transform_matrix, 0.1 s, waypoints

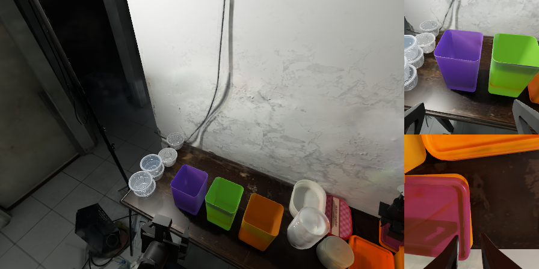R 482 -695 63, -9 -14 -99, 59 79 -16, 23. L 395 148 282, 86 -25 -44, -29 -96 -1, 88. Base. Camera 156 60 901, 71 0 -70, 0 -100 0
right matrix: -0.802 0.591 -0.090 0.482 0.598 0.790 -0.137 -0.695 -0.010 -0.164 -0.986 0.063; gripper: 0.023
left matrix: 0.415 -0.285 0.864 0.395 -0.131 -0.958 -0.253 0.148 0.900 -0.008 -0.435 0.282; gripper: 0.088
base: 0.000 0.000 0.000

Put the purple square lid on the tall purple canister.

right matrix: -0.807 0.583 -0.095 0.482 0.591 0.794 -0.141 -0.696 -0.007 -0.170 -0.985 0.055; gripper: 0.024
left matrix: 0.416 -0.283 0.864 0.395 -0.134 -0.959 -0.249 0.148 0.899 -0.012 -0.437 0.282; gripper: 0.090
